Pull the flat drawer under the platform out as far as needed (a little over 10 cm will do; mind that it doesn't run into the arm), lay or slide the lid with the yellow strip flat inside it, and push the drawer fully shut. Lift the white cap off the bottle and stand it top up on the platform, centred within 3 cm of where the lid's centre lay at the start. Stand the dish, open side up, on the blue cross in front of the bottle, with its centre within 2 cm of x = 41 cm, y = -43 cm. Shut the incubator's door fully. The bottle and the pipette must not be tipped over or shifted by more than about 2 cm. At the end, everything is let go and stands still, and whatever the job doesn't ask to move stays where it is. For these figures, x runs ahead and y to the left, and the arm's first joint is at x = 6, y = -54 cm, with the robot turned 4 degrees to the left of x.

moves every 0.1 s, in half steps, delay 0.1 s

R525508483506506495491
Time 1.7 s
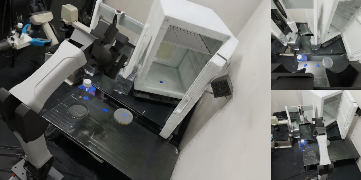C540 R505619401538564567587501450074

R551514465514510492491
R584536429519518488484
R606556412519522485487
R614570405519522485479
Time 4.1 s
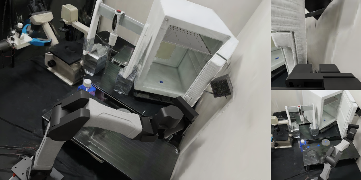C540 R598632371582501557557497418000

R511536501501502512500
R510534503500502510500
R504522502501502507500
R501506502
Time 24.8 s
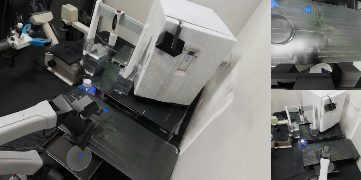C540 R493676349531591528587485454043

R469556483491506517500
R469556483491504517500
R469556483491504517500
R469556483492504519500
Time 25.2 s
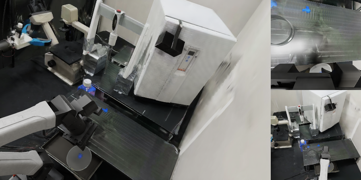C540 R493676349532591528587484453043

R471556482490504520500
R469556483490504520500
R469554483490504520500
R469556483490504520500
R469554483490504520500
R469556483490504520500
R469556483490504520500
R500500500500500500500
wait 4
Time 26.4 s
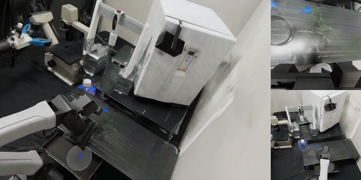C540 R493676349532591528586484452043

R501482504506508511500
R505462509510516520500
R515460529511516524500
R520470545512512521500
R516494546510510520500
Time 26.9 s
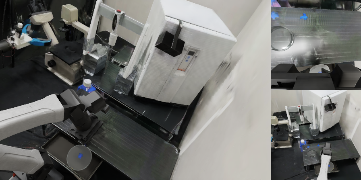C540 R496671353526592529585492448043

R514506540508510517500
R509518524506510511500
R504524512504508505500
R492522493502506503500
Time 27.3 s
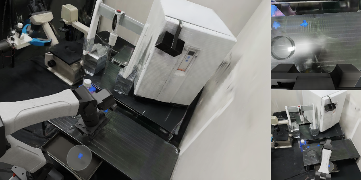C540 R499672359520593531584500447043

R480526475499506506500
R472526464498506507500
R473520460498504504500
R473518460
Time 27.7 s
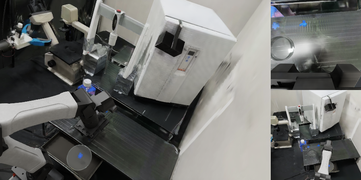C540 R498673358522592533583501445043

R472520458495502507500
R475518469495500507500
R480518475497500505500
R482518481497500505500
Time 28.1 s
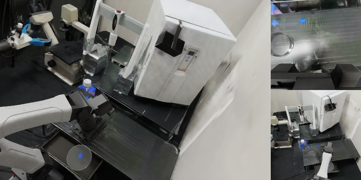C540 R497674355521592533583501445043

R482518481495502507500
R484518482495502507500
R484518482495502507500
R487512487
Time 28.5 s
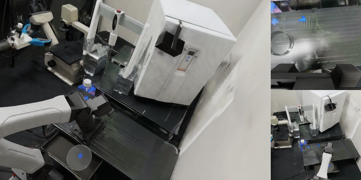C540 R496675354520592533583501445043

R494506492
R498502497
R498502497
hold
